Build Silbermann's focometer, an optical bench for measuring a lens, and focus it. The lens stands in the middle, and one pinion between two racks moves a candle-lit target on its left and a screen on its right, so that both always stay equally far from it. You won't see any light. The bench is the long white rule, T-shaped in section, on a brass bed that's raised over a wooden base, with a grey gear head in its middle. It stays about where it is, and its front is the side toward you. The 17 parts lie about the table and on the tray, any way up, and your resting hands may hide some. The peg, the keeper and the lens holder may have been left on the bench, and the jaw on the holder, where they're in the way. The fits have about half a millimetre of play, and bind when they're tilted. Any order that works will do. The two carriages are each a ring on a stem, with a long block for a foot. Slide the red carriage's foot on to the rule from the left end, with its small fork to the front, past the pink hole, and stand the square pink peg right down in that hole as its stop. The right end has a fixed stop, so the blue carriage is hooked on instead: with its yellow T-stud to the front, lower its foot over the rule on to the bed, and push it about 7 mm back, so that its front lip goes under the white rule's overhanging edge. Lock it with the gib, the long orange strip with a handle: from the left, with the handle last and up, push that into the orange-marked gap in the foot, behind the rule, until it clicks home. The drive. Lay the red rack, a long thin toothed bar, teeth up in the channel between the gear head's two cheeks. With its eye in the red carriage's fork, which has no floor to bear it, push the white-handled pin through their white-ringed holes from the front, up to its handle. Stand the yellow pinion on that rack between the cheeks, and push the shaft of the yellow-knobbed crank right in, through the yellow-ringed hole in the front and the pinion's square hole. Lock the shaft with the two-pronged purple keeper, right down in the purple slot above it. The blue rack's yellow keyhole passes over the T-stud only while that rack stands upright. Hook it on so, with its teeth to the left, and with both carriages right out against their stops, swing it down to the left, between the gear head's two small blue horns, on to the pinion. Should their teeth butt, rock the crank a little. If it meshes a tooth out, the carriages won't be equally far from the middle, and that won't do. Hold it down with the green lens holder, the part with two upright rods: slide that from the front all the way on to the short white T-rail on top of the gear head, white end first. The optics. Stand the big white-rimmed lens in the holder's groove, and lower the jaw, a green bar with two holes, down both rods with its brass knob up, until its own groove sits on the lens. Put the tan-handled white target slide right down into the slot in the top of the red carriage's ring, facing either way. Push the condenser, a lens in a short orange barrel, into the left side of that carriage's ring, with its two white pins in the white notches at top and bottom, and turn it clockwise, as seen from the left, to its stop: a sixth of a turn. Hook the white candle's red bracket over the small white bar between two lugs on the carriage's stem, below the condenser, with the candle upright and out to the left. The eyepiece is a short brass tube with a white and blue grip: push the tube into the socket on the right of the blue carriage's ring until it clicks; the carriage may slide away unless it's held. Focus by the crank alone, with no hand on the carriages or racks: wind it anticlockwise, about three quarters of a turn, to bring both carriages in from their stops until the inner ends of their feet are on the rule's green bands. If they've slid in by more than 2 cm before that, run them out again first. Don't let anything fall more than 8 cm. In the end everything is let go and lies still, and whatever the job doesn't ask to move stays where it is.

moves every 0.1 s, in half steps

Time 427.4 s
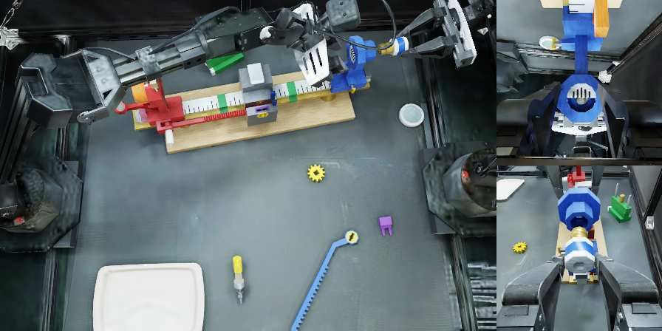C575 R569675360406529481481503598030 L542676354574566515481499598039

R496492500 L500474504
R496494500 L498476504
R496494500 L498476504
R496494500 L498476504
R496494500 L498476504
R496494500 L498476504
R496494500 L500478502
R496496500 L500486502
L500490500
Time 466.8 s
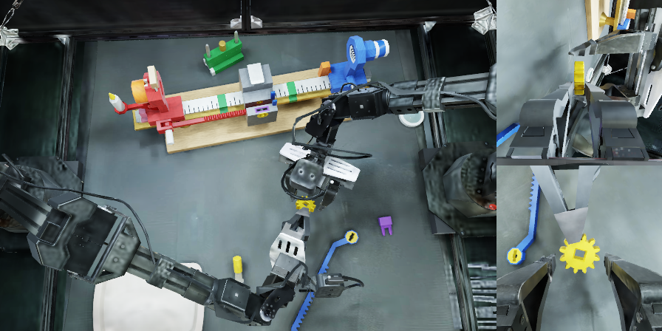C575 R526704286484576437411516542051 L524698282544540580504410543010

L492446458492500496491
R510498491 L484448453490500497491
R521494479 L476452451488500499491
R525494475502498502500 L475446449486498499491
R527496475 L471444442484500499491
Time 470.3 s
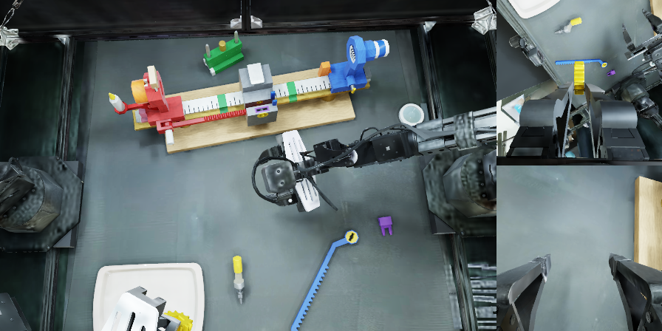C575 R501701298431572500473475593061 L474633237536591521532466588010

R474486531510526508500 L545520558495490510491
R478486533508526508500 L547528556495490510491
R480484533508528508500 L551534559495490510491
R485490525506520506500 L542532542498492508491
R487488525506518506500 L538532546498492508491
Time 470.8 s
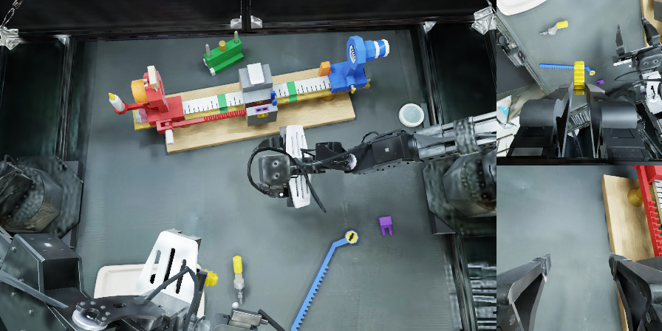C575 R499698304429568516491469595061 L481634250531593520526471592010

R486486529506522506500 L539532552497492510491
R486482533508526508500 L545532568495490510491
R487486523508518506500 L537530554498492508491
R491488522506518506500 L533528554496492508491
R493486526506522508500 L533528556494492508491
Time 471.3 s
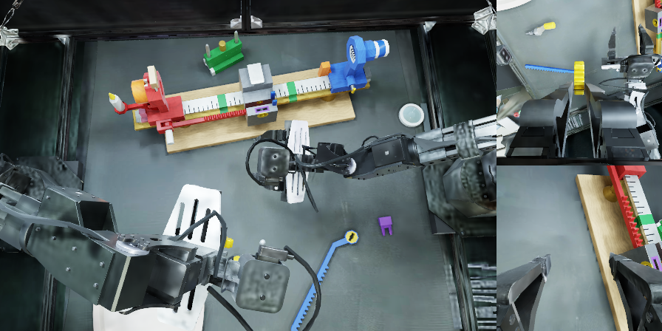C575 R499695310429564529507466594061 L486636262527594518520476595010

R494482532507528510500 L536530570494488508491
R493486522508520508500 L533528558496490506491
R495484522508520506500 L529526556496492506491
R499482526508522508500 L529526560494494506491
R500480530508526508500 L530528574492490506491
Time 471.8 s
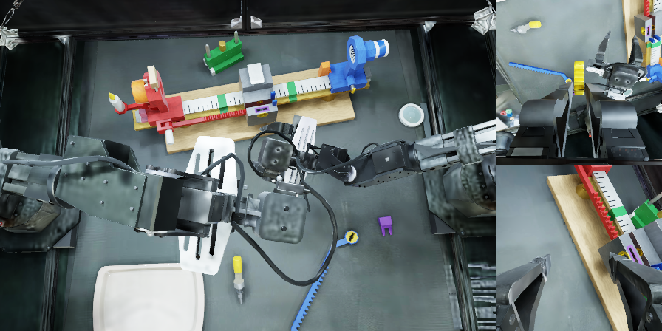C575 R500692315432559544525463589061 L490637277524596516512480597010

R497484522506518506500 L527526559494492506491
R499484520506518506500 L523526561494492504491
R503482522508522508500 L521526563494492504491
R507478526509526510500 L520526577492490504491
R503484520508518506500 L517526561494492506491
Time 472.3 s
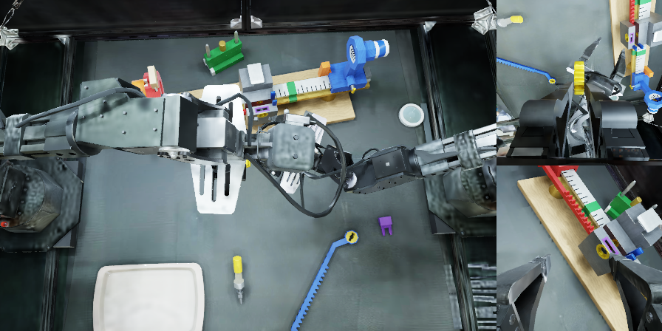C575 R503689320438554556540461583061 L492637292523596514504485599010

R505484518508520506500 L515528561494492504491
R509480520508522508500 L515528563492492504491
R513476523510526508500 L514526579492490504491
R507482516508518506500 L513526563494492504491
R507482514508516506500 L509526563494492504491
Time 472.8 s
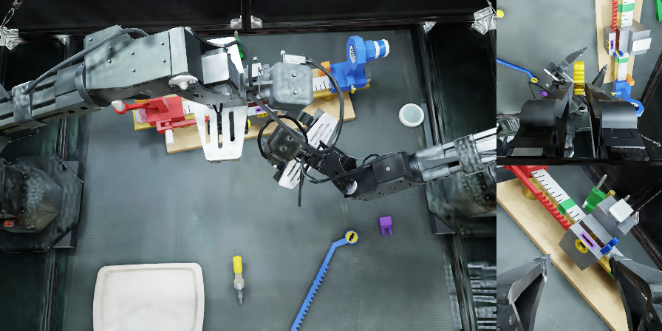C575 R507686324446550568554459574061 L492638306523597512496489599010

R509484514508518506500 L509526565492492502491
R511480515508520506500 L506526580492490500491
R505484510508514506500 L507524564492492500491
R500486508506510506500 L505532562492492502491
R500488506506508504500 L505536564492492504491
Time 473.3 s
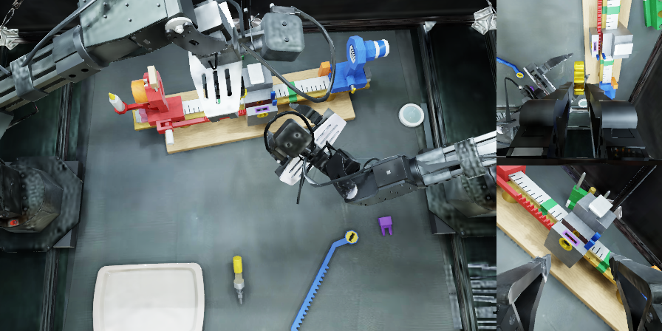C575 R511683326452546575563458566061 L490638319524597510488493599010

R500488508506510504500 L502540574492492504491
R496490506504506504500 L510556577492492502491
R492494504 L521572569492494502491
R490494501 L524572545492496502491
R490494501 L529582529494500504491
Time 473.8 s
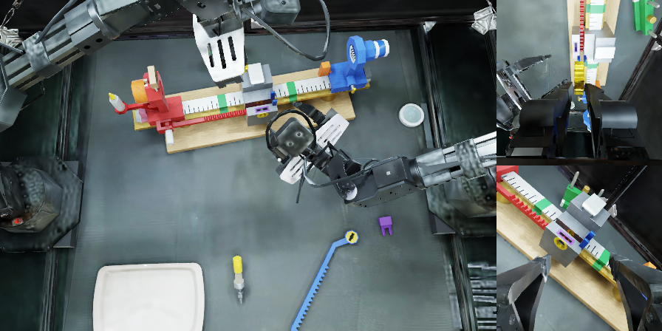C575 R512682326454545577565458564061 L491645333526596508481496598010

R490494501 L535594520
R490494501 L541604518496502504491
R490492501 L539608516
R490494501 L535610518
R490494501 L531608514
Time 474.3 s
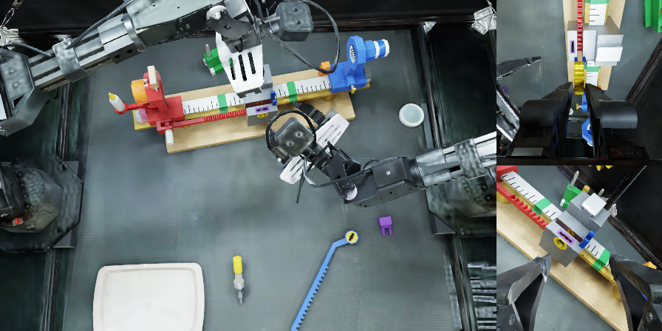C575 R512682326454545576565458564061 L498660336526596508481497598010

R490494501 L521578511
R490494501 L514572509
R490494501 L512570509
R488494501 L512574509
R490494501 L510570507
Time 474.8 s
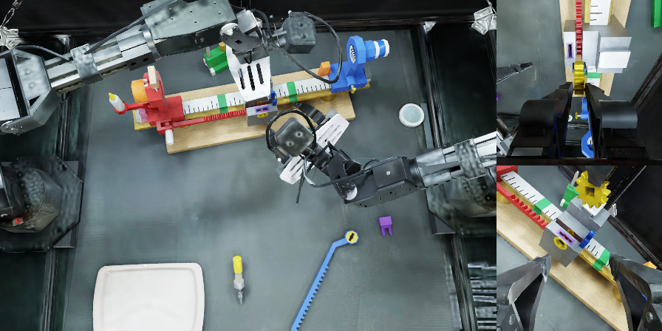C575 R512682326454545576565458564061 L501670337526596508482497598010

R490494501 L508558504498502504491
R490494501 L506552504
R490494501 L504548502
R490492501 L504548502
R490494501 L504550502
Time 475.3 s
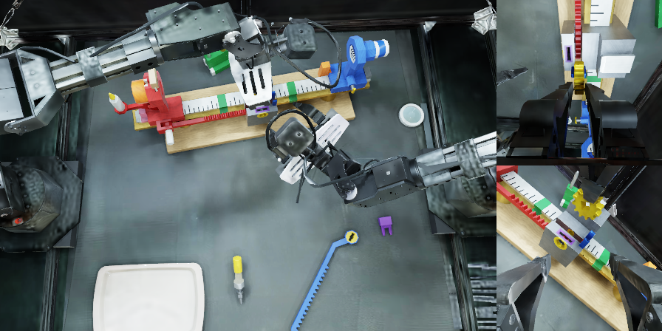C575 R512682326454545576565458564061 L502674338527596509481496598010

R490494501 L502548502
R490494501 L500546502
R490494501 L502544502
R490494501 L500540502
R490494501 L500536502
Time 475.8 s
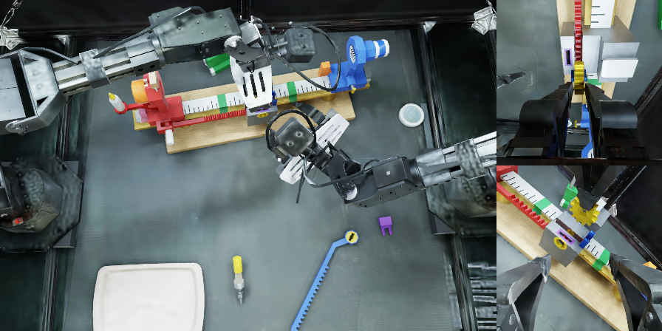C575 R512682326454545577565458564061 L502677338526596509482496598010

R488494501 L500534502
R492496502 L500534502
R494496502 L500532502
R496498502 L502532502
R496496502 L502532502
R496498502 L500532502
R496498502 L500532502
R496498502 L500532502
R496498502 L502528502
R496498502 L502528502
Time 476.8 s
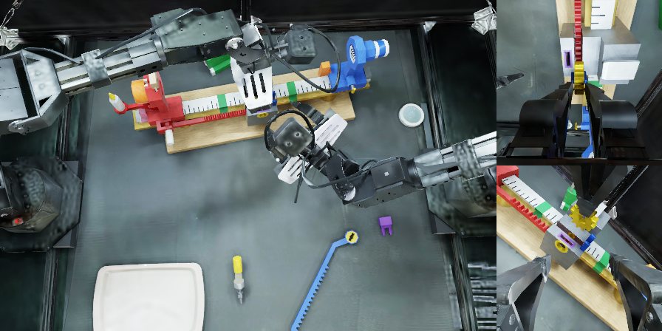C575 R511682326454544577565458563061 L502678338526596508482496598010

L500526500
L500520500
L500520500
L500518502
L500520500
L500518502
L500520500
L500518502
L500518502
L500522500
L500518502
L500518502
L500520500
L500520502496500500491
L500520502494502498491
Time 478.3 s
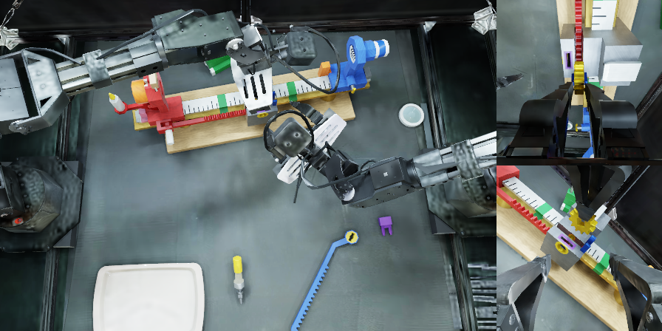C575 R511682326454544577565458563061 L502679338526596508482497598010

L500524502494502500491
L498526504494500502491
L500528502
L500534502
L500532500494500502491
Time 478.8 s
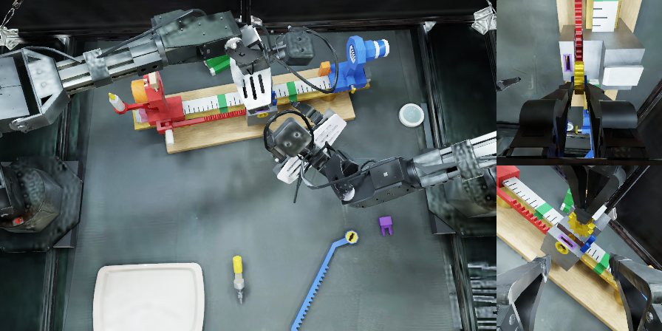C575 R511682326454544577565458563061 L502681338527596506483499598010

L500532500
L500534500
L498534502
L500532500
L500534500
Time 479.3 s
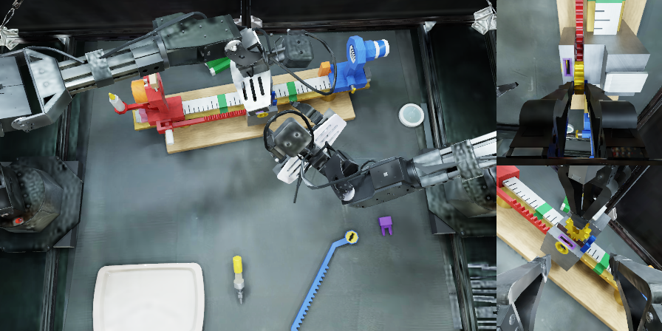C575 R511682326454544577565458563061 L502684338527596505482500598010

L500532500
L498532500
L498534502
L498534500
L498534500
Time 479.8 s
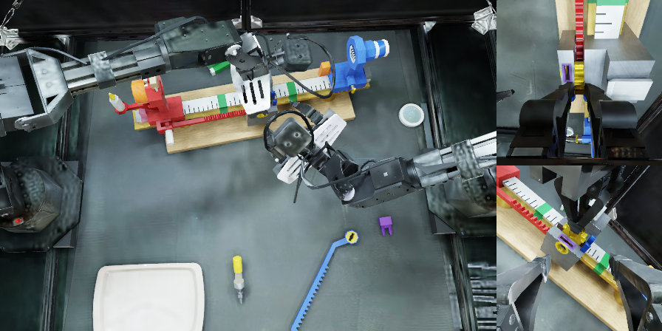C575 R511682326454544577565458563061 L502687338527596505482500598010

L498534500
L498534502
L500532500
L500534500
L498532500
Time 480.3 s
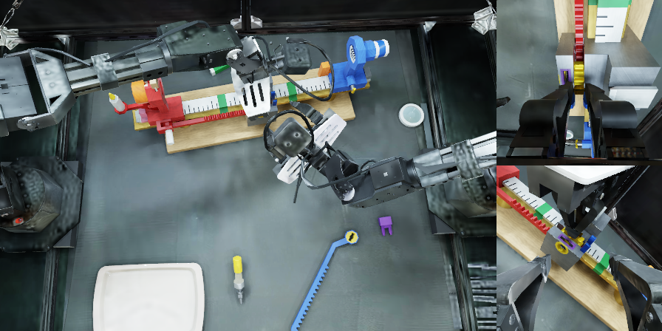C575 R511682326454544577565458563061 L502690338527596505482500598010

L496534500
L498532500
L498532500
L498528500
L500526500
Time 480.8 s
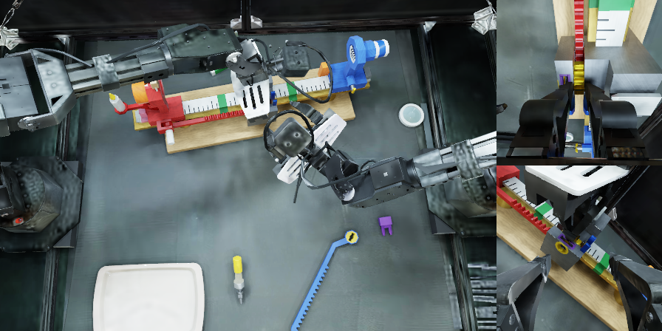C575 R511682326454544577565458563061 L502692338527596505482500598010

L500524500
L498524500
L498524500
L498524500
L498526500
L498524500
L498524500
L498524500
L498524500
L498522500
L500518500
L500518500498500502514
L500520500498500502511
L500518500498500502507
L498520498
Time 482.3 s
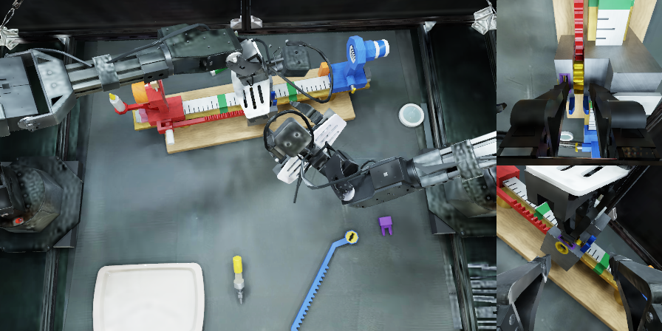C575 R511682326454544577565458563061 L502692338528596505482500598020

L498520498
L498520498
L498520498
L498518498
L498520498
L498518498
L498518498
L498520498
L498518498
L498518498
L498518498
L498516500
L498516498
R509490476500498500487 L498486500500502500500
R520480453500496500487 L498456502502502496500
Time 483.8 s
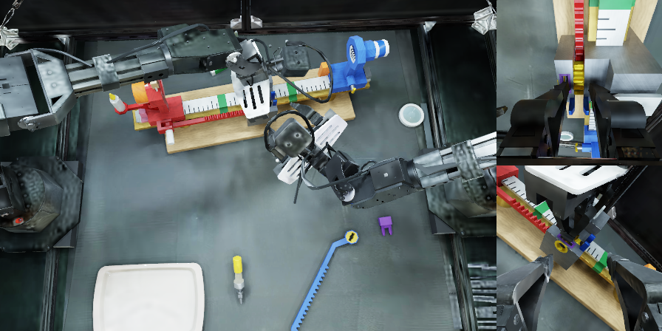C575 R512681325454544577565458563053 L502692338528596504483501598020

R499474432496486502484 L496434494
R474478425492478502490 L499414486502504494500
R474484453494484502495 L505424488502504492500
R458496464492480502500 L509420482503504490500
R442510465492476500500 L511412473503506490500
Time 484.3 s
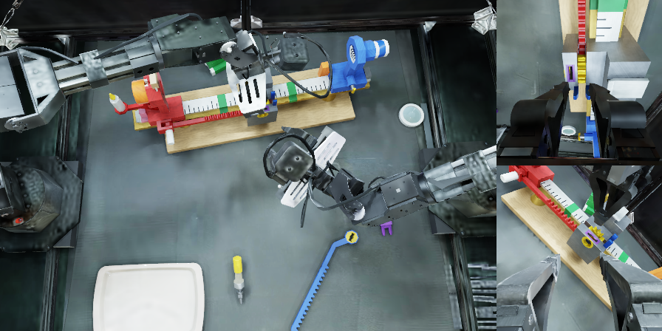C575 R507680313444547568556460573041 L500682336527596504484501599020

R438514467492474500500 L514408471505506488500
R438514467492474500500 L514404467505506488500
R436510463492472500500 L514398465505506486500
R436506463492472502500 L514398463505506486500
R434506457492468502500 L510400462505508486500
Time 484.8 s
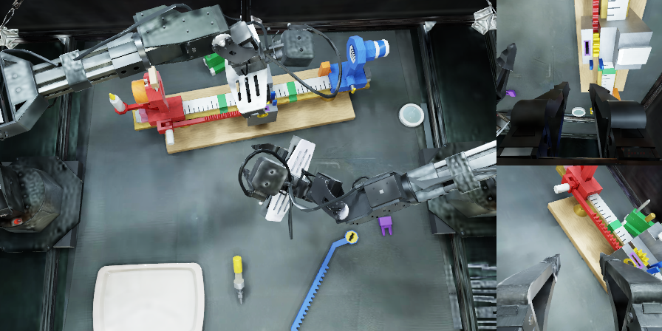C575 R494684304432552552538465585041 L502667330532595504488500599020

R430506450492466500500 L508402460505508486500
R444502459494472500500 L506416470505506488500
R446502455494470500500 L503430474503504490500
R441504449494466502500 L503442480502502492500
R452500460494472502500 L503450484502502492500
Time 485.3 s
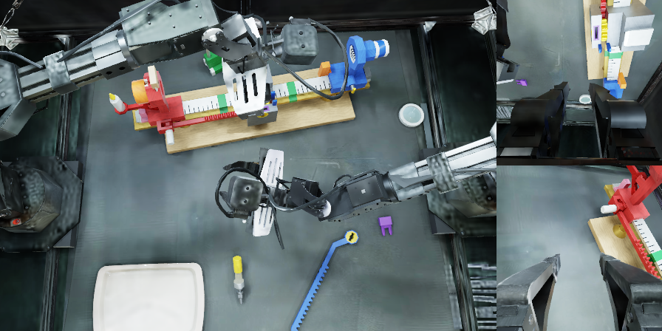C575 R482686294423555532516468594041 L502657326535594504491499600020

R454502458494470500500 L503462488502502492500
R449502447494464500500 L502472492502502494500
R460500460496474502500 L502474494502500494500
R462500458494472502500 L502474494502500494500
R458500450494466500500 L502474494502500494500
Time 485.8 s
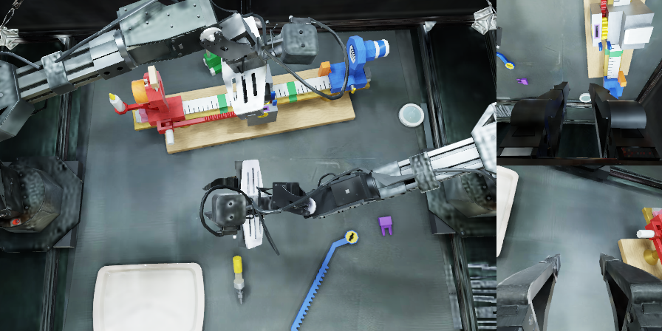C575 R474689284419557512493471595041 L502656325535593505491498600020

R457504442492458498500 L502474494500502494500
R459502438494456500500 L502474492500502494500
R467504438492458500500 L502474494502502494500
R471502440492456500500 L502476496502500494500
R479504443494456498500 L502474494502500494500
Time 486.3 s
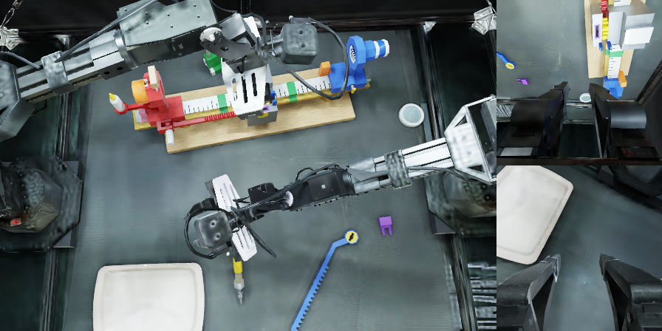C575 R468692270422559482461475589041 L502656325535593505491499600020

R483504447494456498500 L504476494502502494500
R490504451494456498500 L502474494502502494500
R494502452494456498500 L504476494500502494500
R500502458494456498500 L502474494500500494500
R504502462496456498500 L502474494502500494500
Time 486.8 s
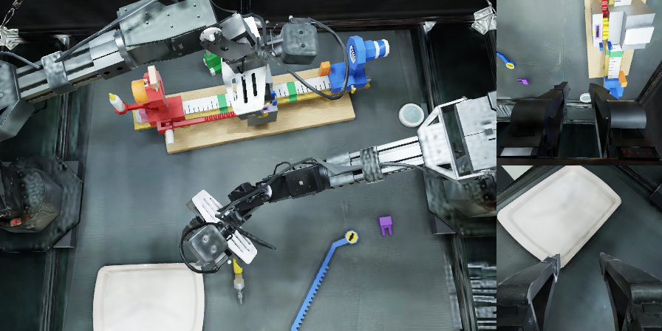C575 R468697259435562456432480571041 L502656325535593504491499600020

R510502466496456498500 L502474496502502494500
R516504469494456498500 L504476494502502494500
R521504473494456496500 L504476494502500494500
R523504479494458496500 L502474494502502494500
R529502483494458496500 L502474494502502494500
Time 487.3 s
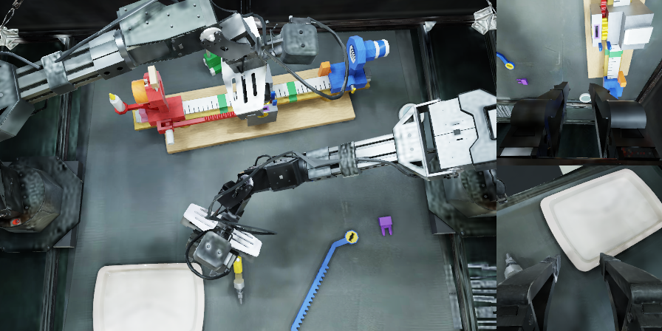C575 R473702253458564436411486544041 L502656325535593505491498600020

R533502488494458494500 L502474494502502494500
R536500494492456494500 L502474494502502494500
R538500498492456494500 L504476494500502494500
R540498506492460492500 L504476494500502494500
R536496510492466494500 L502474494502500494500
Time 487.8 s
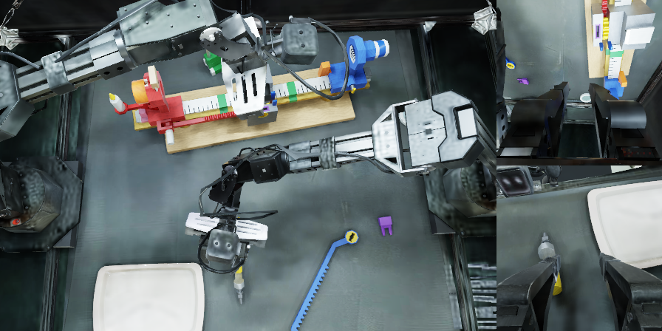C575 R483706252486564425401494514041 L502656325536593504491499600020

R528492507494472496500 L502474494502502494500
R522490507494478496500 L502474494502502494500
R518488507494482498500 L504476494502500494500
R514486507494484500500 L502474494502502494500
R512486509494486500500 L502474494502502494500
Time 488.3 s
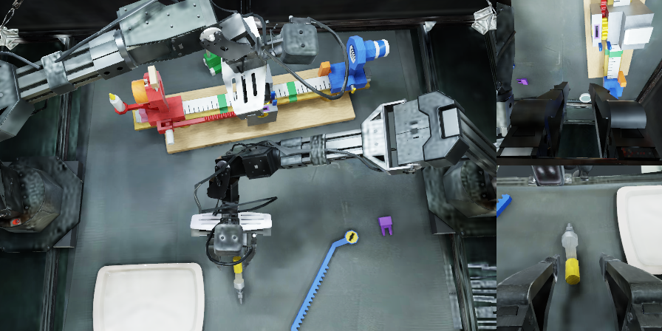C575 R489708254501563423400499498041 L502656325535593505491498600020

R508486506496490500500 L504474492500502494500
R508486504496490500500 L504476494500502494500
R508486504494490500500 L504474494500500494500
R504484504494492500500 L502476494502500494500
R500484504496496502500 L502476496502502494500
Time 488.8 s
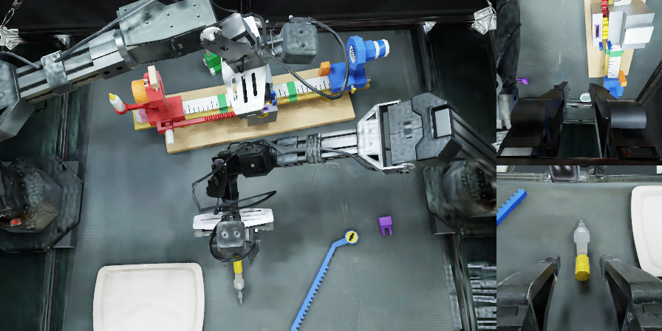C575 R492708255508562422400502491041 L502656325536593504491499600020

R496482500 L502478494
R494482498 L502476494502500494500
R494482498 L502476494502502494500
R494482498 L502476494
R494480498 L502476492
R494480500 L502476494500502494500
R494484498 L502478492
R496484498 L502476494
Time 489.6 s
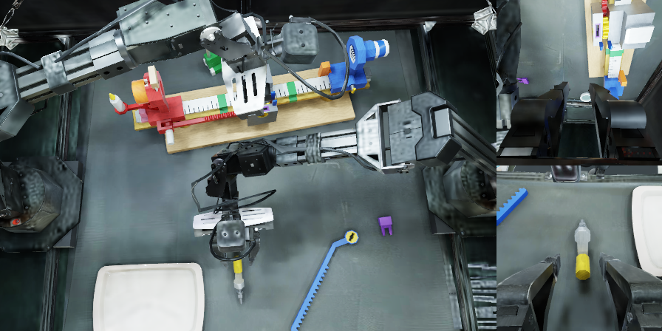C575 R492708255509563422400502490041 L502656325536593504491499600020

R496484498 L502476496502500494500
R494484498 L502478496
R494484498 L502476496502502494500
R494484498 L502476494
R494484498 L502478494
R494484498 L502476494
R496486500 L502478494
R498488500 L502478494
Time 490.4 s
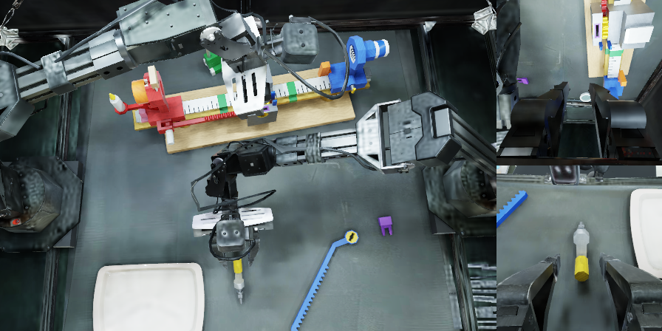C575 R491707255508562422400501490041 L502656325536593504491499600020

R498490502 L502478494
R498492500 L502476494
R498490500 L502476494
R498492500 L502480494
R498492500 L502482494
R498492500 L502482494
R498492502 L502482494
R498492500 L502482494
R498492502 L502482496
R498494502 L502484494
R498492496 L502484494
R501490488 L504484494
R501490484500500504500 L502484494
